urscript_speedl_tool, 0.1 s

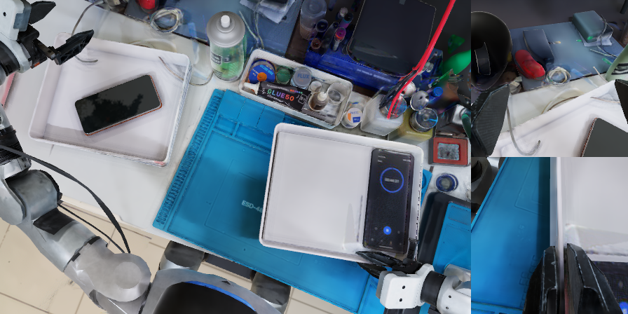R 217 672 -66, -70 64 31, 16 -29 94, 7. L -268 564 315, 60 39 70, 78 -7 -62, 82. Camera 765, 0 99 16, 100 0 0

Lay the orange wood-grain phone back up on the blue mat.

speedl(in_tool([-0.031, -0.009, -0.041, -0.09, 0.00, 0.07]), a=5) # right
rq_move(255) # right
speedl(in_tool([-0.040, 0.105, 0.028, 0.28, -1.08, 0.28]), a=5) # left
rq_move(0) # left
